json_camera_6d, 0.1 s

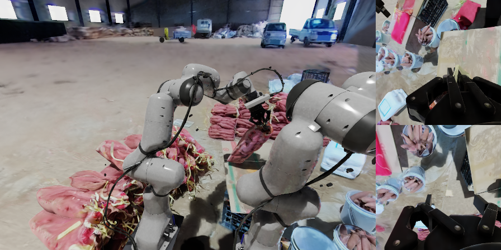R 790 161 866, 17 70 69, -88 -21 42, 89. L 443 15 1078, 45 89 1, -88 44 19, 9. Camera 883, 0 -89 -45
{"right": {"position": [0.790, 0.161, 0.866], "rotation": [-0.442, 0.683, -0.582, -0.881, -0.209, 0.424], "gripper": 0.089}, "left": {"position": [0.443, 0.015, 1.078], "rotation": [-0.163, 0.093, -0.982, -0.879, 0.438, 0.188], "gripper": 0.009}}

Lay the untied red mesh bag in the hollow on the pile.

{"right": {"position": [0.790, 0.162, 0.866], "rotation": [-0.442, 0.683, -0.582, -0.881, -0.209, 0.425], "gripper": 0.089}, "left": {"position": [0.445, -0.033, 1.094], "rotation": [-0.063, 0.101, -0.993, -0.835, 0.539, 0.108], "gripper": 0.000}}
